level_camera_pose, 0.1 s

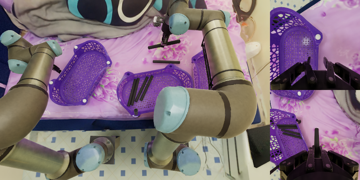R 161 715 487, -7 99 -9, 20 10 97, 20. L -539 814 363, 11 99 -6, -89 13 45, 50. Camera 933, -1 96 26, 100 1 0
R540679372493599491520510597020 L365704341511599494411513545050

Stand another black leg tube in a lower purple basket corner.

R533667367509599486527511596000
